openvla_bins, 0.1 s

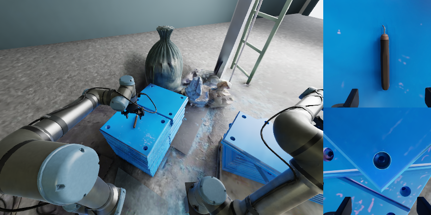R 906 177 806, -4 68 73, -11 -73 67, 87. L -189 73 908, -1 68 73, 100 7 -5, 87. Camera 1236, 1 -68 -73

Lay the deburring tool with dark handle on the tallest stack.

128 128 128 128 128 128 255 128 128 128 128 128 128 255
